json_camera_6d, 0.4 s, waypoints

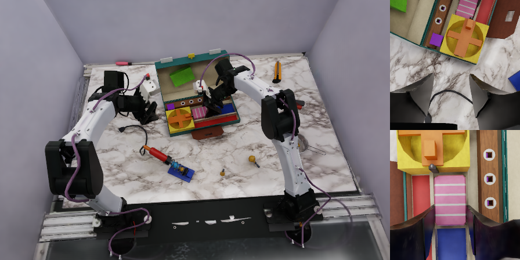R 47 -88 1019, -72 47 51, -22 -85 48, 52. L -164 -73 898, 68 -5 73, 51 75 -43, 60. Camera 890, -2 -48 -88
{"right": {"position": [0.047, -0.088, 1.019], "rotation": [-0.656, -0.234, -0.718, -0.219, -0.851, 0.478], "gripper": 0.052}, "left": {"position": [-0.164, -0.073, 0.898], "rotation": [0.522, -0.665, -0.535, 0.513, 0.745, -0.426], "gripper": 0.060}}

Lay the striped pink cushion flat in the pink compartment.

{"right": {"position": [0.047, -0.086, 1.022], "rotation": [-0.667, -0.214, -0.714, -0.226, -0.855, 0.467], "gripper": 0.017}, "left": {"position": [-0.163, -0.073, 0.898], "rotation": [0.521, -0.665, -0.535, 0.512, 0.745, -0.426], "gripper": 0.060}}
